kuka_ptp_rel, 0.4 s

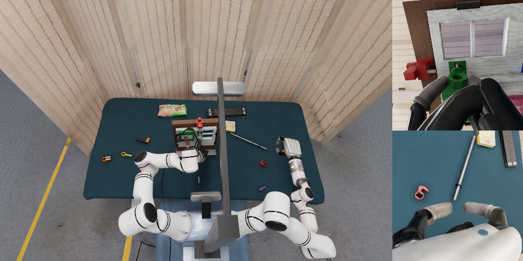R joints -21 -102 85 -100 162 3 76, 401 -412 179, 44 29 -85, 90 -17 41, 17, tips 14 96 115, 4 117 149, -8 78 94, -25 82 77, -43 76 77. L joints -74 -105 -78 -111 -45 107 -53, 419 12 250, 100 4 1, 1 7 -100, 24, tips 18 95 116, 44 117 141, 34 75 79, 51 74 70, 61 80 51. Camera -129 49 1255, 51 -2 -86, -2 -100 0

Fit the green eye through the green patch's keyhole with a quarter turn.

R: GRIP(23.3)
L: PTP_REL {A1 3.68, A2 0.02, A3 -0.34, A4 -2.53, A5 0.68, A6 -2.89, A7 0.31}
L: GRIP(0.0)
